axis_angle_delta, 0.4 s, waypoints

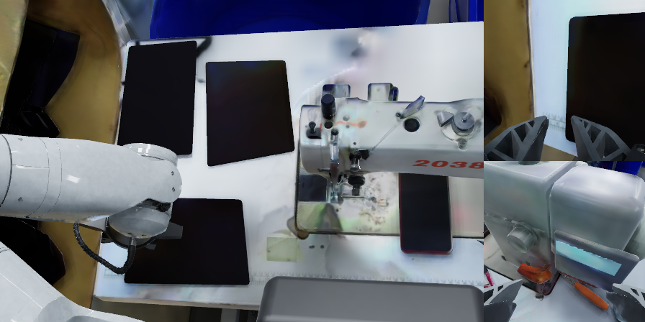R 259 -403 168, 75 32 -58, 40 -92 2, 79. L 254 387 61, 0 43 -90, 4 -90 -43, 20. Camera 3 -1 941, 40 21 -89, 10 -98 -19

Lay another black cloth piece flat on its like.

left position: -0.8 -0.1 -0.1; rotation: -0.55 0.59 0.59 1.1; gripper: 2.0
